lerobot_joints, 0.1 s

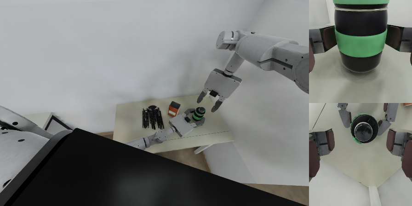R joints 15 113 66 30 -150 -78 37, 601 -222 208, -1 0 -100, 49 87 0, 101. L joints -83 -115 134 -65 -55 -9 74, 603 -215 64, 75 -64 -16, -65 -76 1, 75. Torso joints 342. Base. Head 18 53. Camera 59 19 833, 58 18 -80, 29 -96 -1
{"right_j1.pos": 14.7, "right_j2.pos": 113.5, "right_j3.pos": 66.0, "right_j4.pos": 29.6, "right_j5.pos": -150.1, "right_j6.pos": -78.1, "right_j7.pos": 37.1, "right_grip.pos": 100, "left_j1.pos": -83.4, "left_j2.pos": -115.1, "left_j3.pos": 133.7, "left_j4.pos": -64.8, "left_j5.pos": -54.7, "left_j6.pos": -9.0, "left_j7.pos": 73.6, "left_grip.pos": 73, "t1.pos": 342.1, "forward.pos": 0.0, "left.pos": 0.0, "turn_left.pos": 0.0, "pan.pos": 17.8, "tilt.pos": 52.7}

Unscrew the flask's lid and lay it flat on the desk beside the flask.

{"right_j1.pos": 13.4, "right_j2.pos": 113.5, "right_j3.pos": 65.5, "right_j4.pos": 27.5, "right_j5.pos": -150.3, "right_j6.pos": -78.9, "right_j7.pos": 39.5, "right_grip.pos": 100, "left_j1.pos": -89.3, "left_j2.pos": -114.1, "left_j3.pos": 139.2, "left_j4.pos": -56.8, "left_j5.pos": -55.1, "left_j6.pos": -15.7, "left_j7.pos": 66.2, "left_grip.pos": 54, "t1.pos": 342.1, "forward.pos": 0.0, "left.pos": 0.0, "turn_left.pos": 0.0, "pan.pos": 17.8, "tilt.pos": 52.7}
